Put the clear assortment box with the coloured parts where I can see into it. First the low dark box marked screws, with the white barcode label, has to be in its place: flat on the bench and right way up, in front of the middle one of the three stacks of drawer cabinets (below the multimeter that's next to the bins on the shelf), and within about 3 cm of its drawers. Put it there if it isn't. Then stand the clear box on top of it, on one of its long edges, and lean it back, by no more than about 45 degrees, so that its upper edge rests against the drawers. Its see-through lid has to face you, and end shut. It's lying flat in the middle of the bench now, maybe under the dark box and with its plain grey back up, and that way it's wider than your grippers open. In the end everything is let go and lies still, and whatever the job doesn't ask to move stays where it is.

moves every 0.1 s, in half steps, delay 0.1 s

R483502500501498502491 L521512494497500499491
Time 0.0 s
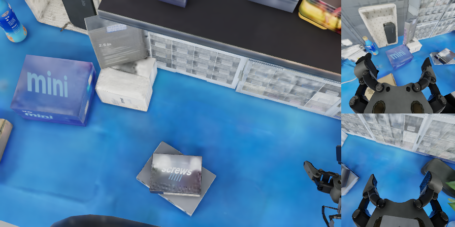C570 R594710299498557582600501502121e560704184 L397672322556525579582501442121e395695212

R465504499500494504491 L544524486495500498491
R451506501500492506477 L559534480492502497477e521500455
R448506499501492508482 L563536479492502497482e518496448
R446506500501492508489 L564540476491502499489
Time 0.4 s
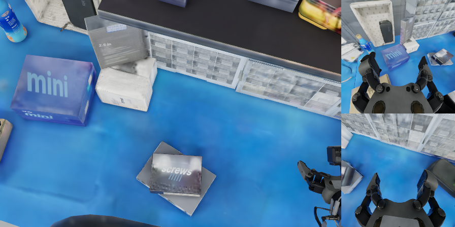C570 R587711299493557582600504506102e559704183 L405676320556527578582498442101e399696208

R466504501501494504500 L542524485
R465504499502494506483 L542520485495500498483
R456504498500492506483 L553530481494500496483e524498464
R446506500501490508489 L565534478491502495490e526494457
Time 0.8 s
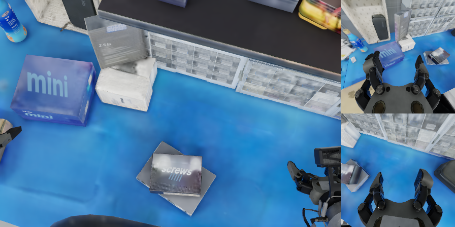C570 R580712299487556582599508511085e556705181 L415682316556530577581495442084e405697202

R464504502502494506500 L541526484493502499500
R465504499500494506483 L542520485495502498483
R456504498500492506483 L553530483495500498483
R448506499500492506489 L565534478494502496489e532492461
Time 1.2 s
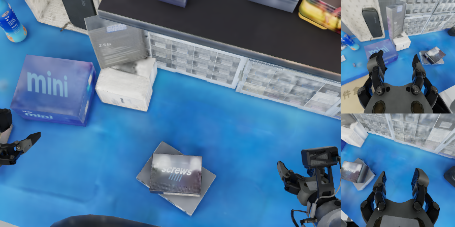C570 R572713299480555581598512516069e554705180 L425688313557533575581491442068e410696196

R463504500501496504500 L543520485496502495500e502488469
R466502501501494504483 L541524484493502499483
R457504500500492506483 L553530481493502499483
R448506499501492508489 L565532478492502497490
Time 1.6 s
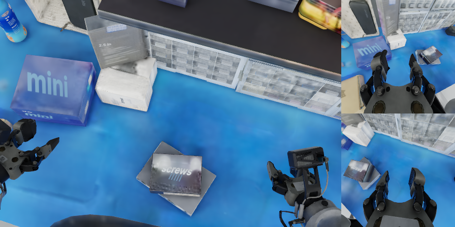C570 R564714299475554580597514520052e551705179 L435694310558535573580487442051e415695191

R463504500500494506500 L543520485e507488474
R465504499500494506483 L544518486496500495483e495484472
R456504498502492506483 L555532480493502499483
R446506500501492508489 L566534476492502497489
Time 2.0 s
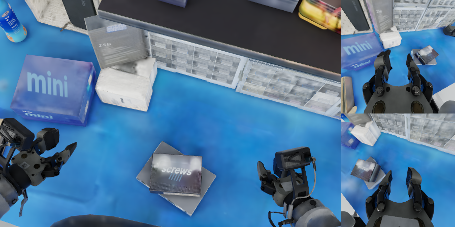C570 R556715299469553579595518525035e549705179 L445699307559537572580484442035e419693186

R465504499500494504500 L542518485496500495500
R466504501501494504483 L542520485494500496483e487486479
R457506500500494506483 L551530482492500497483e484484476
R448508499501492508490 L567538473492504497489
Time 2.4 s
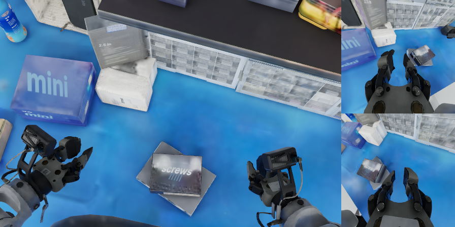C570 R548716299463551578593522530018e547705178 L454704304560538571580480443018e422691182

R467506498500494504500 L543524483495502498500
R467508498500494504488 L542524485494502496488
R457510500500494506488 L552530483492500497488e493492488
R450514499501492508500 L562538477492500497500e488490487
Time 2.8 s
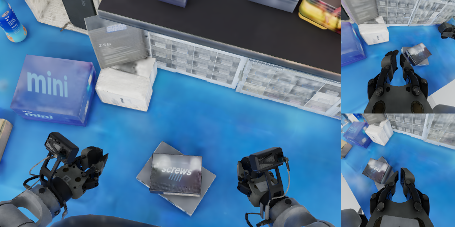C570 R540717299458549577591525534002e545705177 L464710301561540568579476444002e424689179

R467510498500494504500 L544526480495504498500
R471516499500494504500 L538528482492502497500
R468518500500494506500 L540532486493500499500
R467520498500494506500 L543532485495500498500e487500501
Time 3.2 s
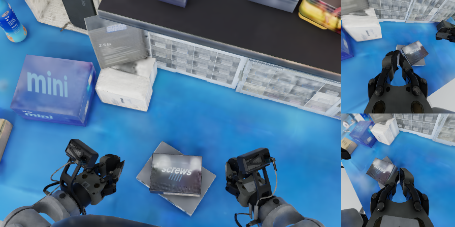C570 R533719299453547575588528538000e543705177 L473716297562542566578473444000e423688177

R471516499 L534526488495500498500e477502503
R478512498499496503500 L529524486
R482510499 L520518492497502499500
R487510501501498502500 L515514494
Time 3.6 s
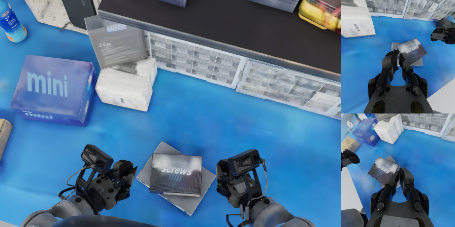C570 R528722298449546573586530541000e541705176 L480721295563544565578470445000e422688178

R490508502501498504500 L512512497
R491508499 L512510497e487504505
R491506499 L510510498497500499500e485504506
R491506499501498502500 L512510497
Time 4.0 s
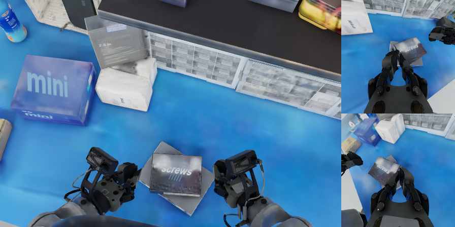C570 R526724298448545573585531542000e541705176 L482723294563544564578469445000e421688178

R491508499 L510510498
R494506500 L508506499
R496502500 L503502501
hold
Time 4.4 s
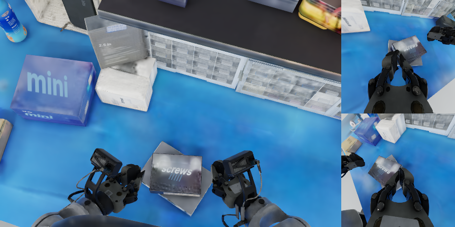C570 R525725298447544573585531543000e541705176 L484725294563544563577469445000e421688178

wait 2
R498526501 L501526504499500498500
R496550500498502501500 L504552505499502498500
R494560496 L504558500
R490550496 L507550501
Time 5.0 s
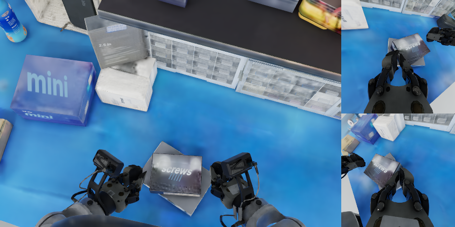C570 R525731299448544573585531542000e540705176 L484731294564544563577468444000e421689180

R486536497 L511534500
R482524499 L516522498
R472510500 L528508500
R466504501 L534504499
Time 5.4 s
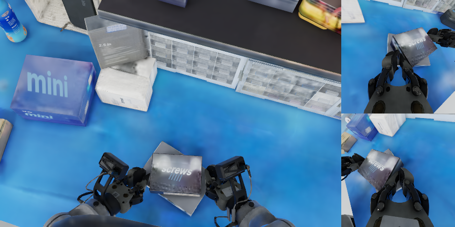C570 R522738298448545573585532542000e538705175 L487737294564544563577468444000e421691182

R472500500 L526498500
R473498498 L526496494e497504508
R473498496 L523496493e493504505
R472496494501494502500 L522496489499506496500
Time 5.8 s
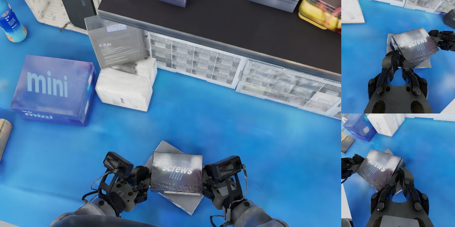C570 R521738299450545574587531539000e537705175 L488738296562545565578469446000e422691182

R470486490501494502500 L520484485499506496500
R468474485500494504500 L518472480499506496500
R468452489502494506500 L519450484500504496500
R470436495502494506500 L522436489500504496500
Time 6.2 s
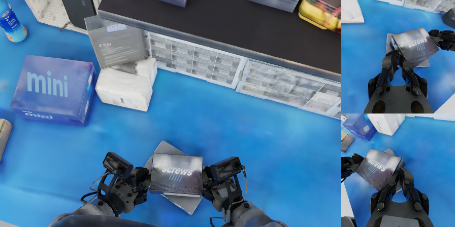C570 R521736297451547573587530539000e536704174 L488736294562546564578469446000e421691182

R471454499502494506500 L522454491502504495500
R470476501504494505500 L520476492501504493500e494500500
R471488499502494506500 L522488491500506494500e493502503
R471490499502494506500 L522488491500506496500
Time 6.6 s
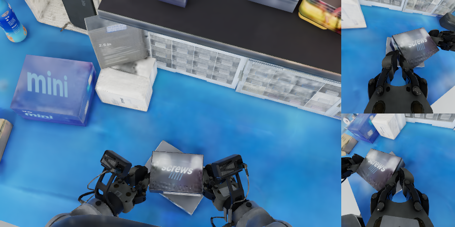C570 R521730297451547573587530539000e536704174 L488731294562546564579469447000e421690180

R471490499502494506500 L521488494502506495500
R471488499502494506500 L521488494502506495500
R473488498502494506500 L523488493502506495500
R473488496502494506500 L522488491500506496500
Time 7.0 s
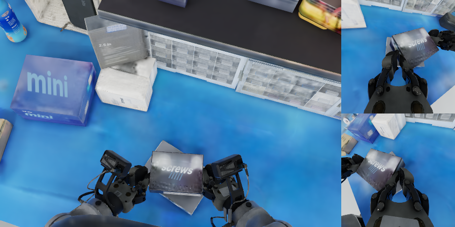C570 R521731297451547573587530539000e536704174 L488731294562546564578469446000e421690181

R471488499502494506500 L520488492500506496500
R471488499502494506500 L521488494502506495500
R471488499502494506500 L521486494502504495500
R471488499502494506500 L521486494502504495500
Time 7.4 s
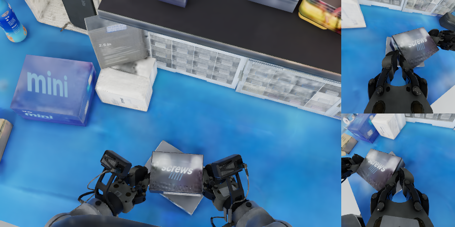C570 R521731297451547573587530539000e536704174 L488731294562546564578469446000e421690181

R490490508502496506500 L541488505500508496500
R509490518502498506500 L559488517500510496500
R528490527504500505500 L576488528502512495500
R536492531504500505500 L583488529502512495500
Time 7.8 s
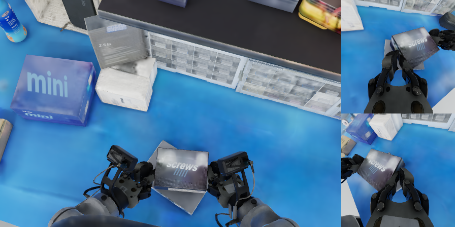C570 R526731300452547574588531537000e537705176 L492731297563546562577469445000e423693185

R531492528 L578488527502510495500
R532490530503498503500 L578488527501512493500e513526559
R534492531503500503500 L581488530500512494500e512526568
R531492528 L577488525501512497500
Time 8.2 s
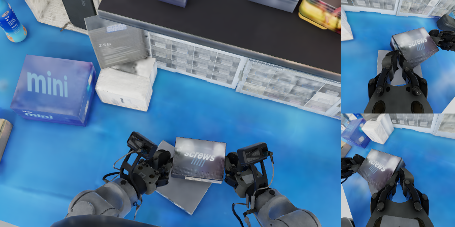C570 R537731306455546576589531534000e542706183 L504731305566546560575468442000e428697196

R532492530501500504500 L579486524502512495500
R537492533501500504500 L582488527502514495500
R532490532504500505500 L579486524502512495500e520510565
R532492532503500503500 L579486524500512496500e517508569
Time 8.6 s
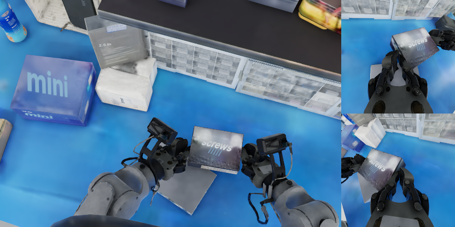C570 R548731312457546578590532531000e547706189 L515732312569545557572468438000e432700208

R535492533503500503500 L582488527500514496500
R532490532 L579486524502514495500
R532490532503500503500 L580484522502512495500
R538492534503502503500 L585486524500512496500
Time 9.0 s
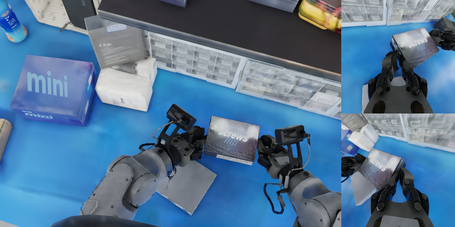C570 R559732318460546579591532528000e553706196 L526733320571545553569468435000e437701221

R533492534 L582484521502512495500e520490572
R531492535503500503500 L580484522502514495500e517486575
R534494536503500503500 L581486525503514497500
R529492536503500503500 L578484522503512497500
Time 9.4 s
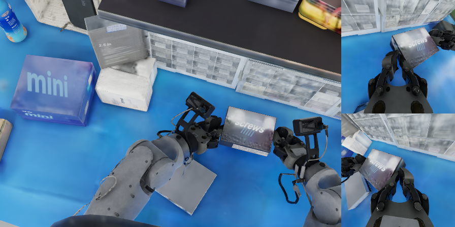C570 R571732324463546581592532524000e558704202 L538733327574545550566467432000e441699234

R528504538 L575494521502512495500
R521512541e535480538 L571502521500510496500e529468566
R515514537e535480533 L562504516500508496500e525468561
R500508528503496501500 L551498509503510497500
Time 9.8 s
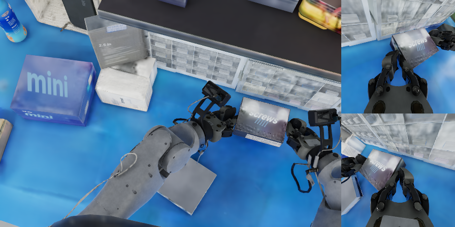C570 R580735331465545582592532522000e564701210 L548736335575545548564467431000e448694246

R492510523 L540502503501508497500
R485512521503494503500 L535500501501506497500
R482510520503492503500 L533500497500506496500
R481506518503494501500 L533496495500506496500
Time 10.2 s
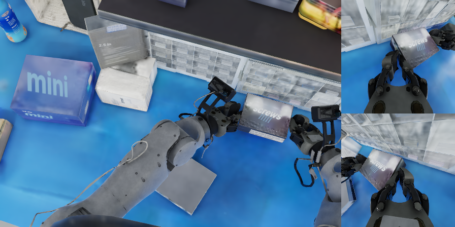C570 R583738334465545582592532521000e567698214 L551740339576545547563468430000e451689253

R480502515503494501500e516490507 L531492492500506496500
R477502512503494503500e517492504 L530492488500506496500e506486519
R478506509501494502500 L531494485500508496500e505486517
R473506509501494502500 L527496487504508499500
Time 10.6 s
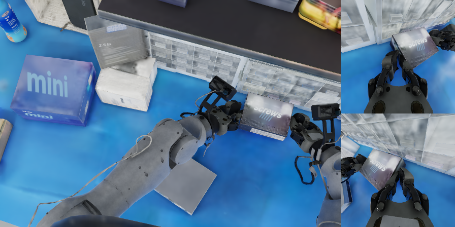C570 R585741336465545582592532521000e570696215 L552742340576545547564467430000e452686256

R474504510503494503500 L527494487502506495500
R475500508503494503500 L528490484500506496500
R474496506503494503500 L528484484500508496500
R474492506503494501500 L530480484500506496500
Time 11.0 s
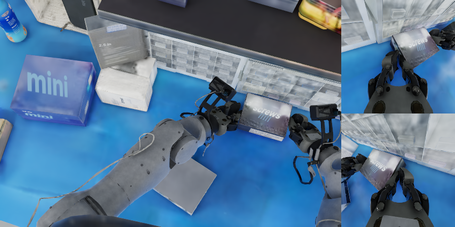C570 R584743336465545582592533521000e571696216 L552744341575545547563468430000e453685258

R474492506503494501500 L529482482500506496500
R474492506503494501500 L529482482500506496500
R474492506503494503500 L529482482502506495500
R474492506503494503500 L529480482502506495500
R474492506503494503500 L529480482500506496500
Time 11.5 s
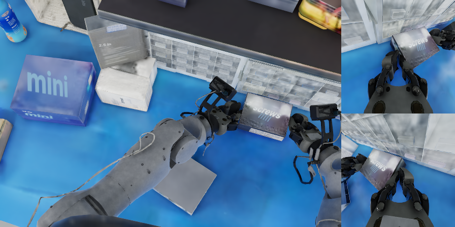C570 R585743336465545582592532521000e571696216 L552744341575545548564468430000e454684258

R474492506503494501500 L529482482500506496500
R474492506503494501500 L529482482500506494500
R474492506503494503500 L527480482500506494500
R473492507503494503500 L527480482502506495500
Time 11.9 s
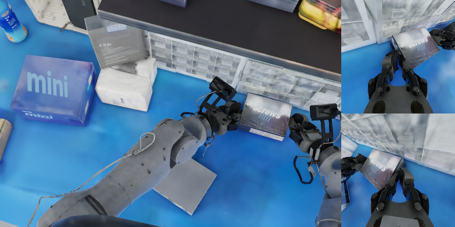C570 R585743336465545582592532521000e571696216 L552744341575546547564468430000e454684258

R473492507503494503500 L527480482502506495500
R472492505503494503500 L527480482500506496500
R472492505503494503500 L527480482500506496500
R472492505503494503500 L527480482502506495500
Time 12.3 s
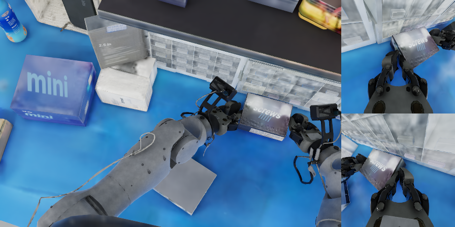C570 R585743336465545582592532521000e571696217 L552744341575546547564468430000e454684258

R473492507503494503500 L527480482501506493500
R473492507503494503500 L528480484501506493500
R472492505503494503500 L527482482500506496500
R472492505503494503500 L527482482500506496500
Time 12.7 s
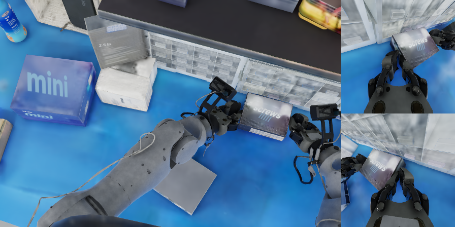C570 R585743336465545582592532521000e571696216 L552744341575545548564468430000e454684258

R473492507503494503500 L527480482500506496500
R473490507503494503500 L528480484502506495500
R473490507503494503500 L528480484502506495500
R489496509503494503500 L515486490500506496500
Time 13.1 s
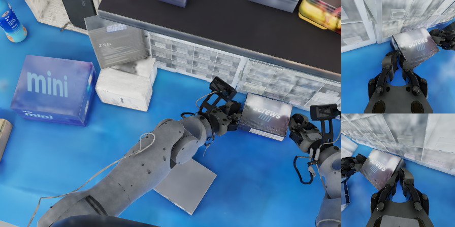C570 R585743336465545582592532521000e571696217 L552744341575545548564468430000e453684258

R504500511503494503500 L501492497500508496500
R513498506 L492492501500506496500
R521492498 L481494507
R517476482498502501500 L481480490500502500500
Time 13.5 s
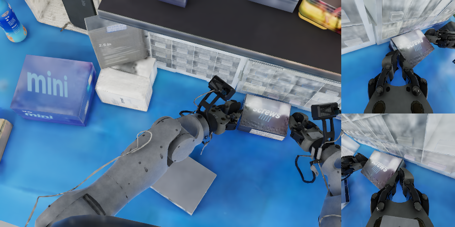C570 R585743337462543582591533525000e572694218 L551743341578543545561467428000e452685258

R504458473497506499500e508518445 L483468474498504501500
R481440454498508501500e496532415 L475446458497508499500
R462440431496506500500 L460440449496510501500e429542464
R452456435497506499500 L448456456496508501500e430532470
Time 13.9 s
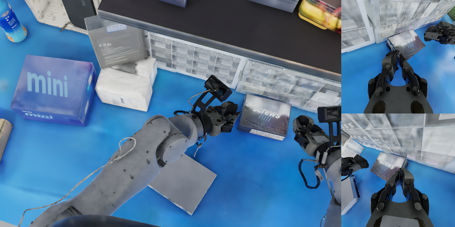C570 R584734330465545582592535519000e572698208 L547734336579545541558466426000e443692253

R447476444498506501500 L446474462498508501500
R444488447497506503500 L443486467496506501500
R441494450497506503500 L439492473496506501500
R440500453498506501500 L438498475498508501500
